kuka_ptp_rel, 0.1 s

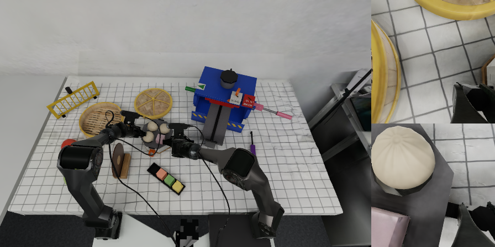R joints 55 123 -82 -47 39 88, 366 37 45, 58 3 -81, 1 -100 -3, 22. L joints -4 104 -54 -24 13 31, 415 248 45, 51 -12 -85, -22 -97 0, 20. Camera -104 22 910, 55 -2 -84, 0 -100 2

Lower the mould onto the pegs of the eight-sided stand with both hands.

R: PTP_REL {A1 0.02, A2 0.05, A3 -0.17, A4 0.04, A5 0.25, A6 0.14}
R: GRIP(0.0)
L: PTP_REL {A1 -0.01, A2 -0.05, A3 -0.13, A4 0.12, A5 0.19, A6 -0.08}
L: GRIP(0.0)
